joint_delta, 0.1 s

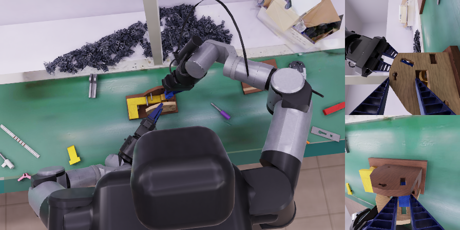R joints -75 -45 78 -81 -100 55 -47, 381 -34 109, -2 42 -91, 4 -91 -42, 23. L joints -22 37 -83 -85 -109 53 37, 327 3 110, 74 -68 0, -1 0 -100, 49. Camera 82 -11 1159, 20 -2 -98, -11 -99 0

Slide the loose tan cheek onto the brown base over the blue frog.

R499500499501500499500477 L491495502513501498490458
